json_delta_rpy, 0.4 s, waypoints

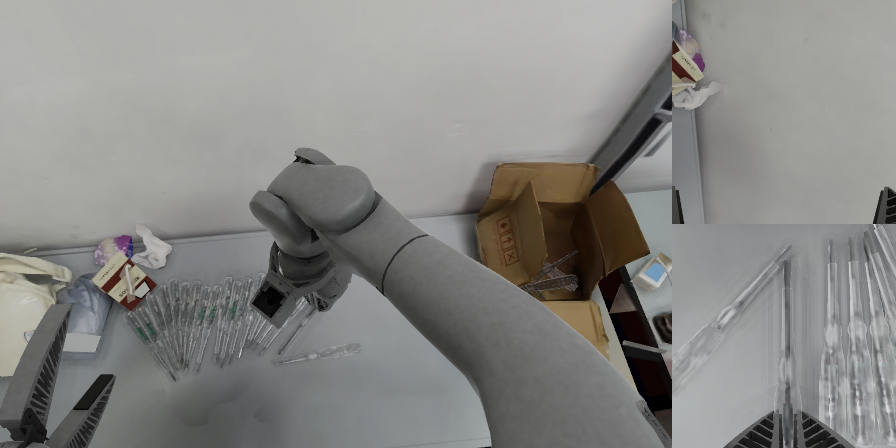R 570 27 41, 1 -1 -100, 58 82 0, 7. L 434 260 278, 94 3 -35, 35 0 94, 119. Camera 330 -22 782, 46 3 -89, 2 -100 -2

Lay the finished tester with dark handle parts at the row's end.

{"right": {"position": {"x": -1.6, "y": 2.6, "z": -1.6}, "rotation": {"roll": 0.5, "pitch": 0.2, "yaw": -0.3}, "grip": 0.00}}
